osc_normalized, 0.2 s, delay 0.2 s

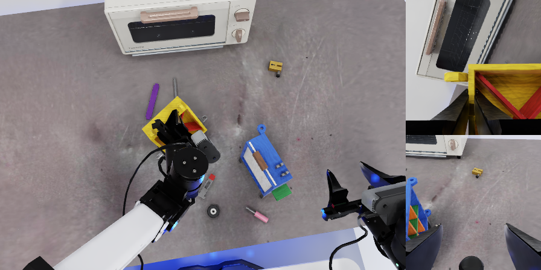R 250 -280 190, 87 8 -48, 9 -100 0, 64. L 435 35 141, 97 -1 -24, -23 -37 -90, 6. Camera 153 10 764, 34 -4 -94, -14 -99 0

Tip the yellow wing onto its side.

[0.000, 0.000, 0.000, 0.000, 0.000, 0.000, -0.45, -0.055, -0.049, -0.036, 0.235, -0.092, -0.008, 1.00]
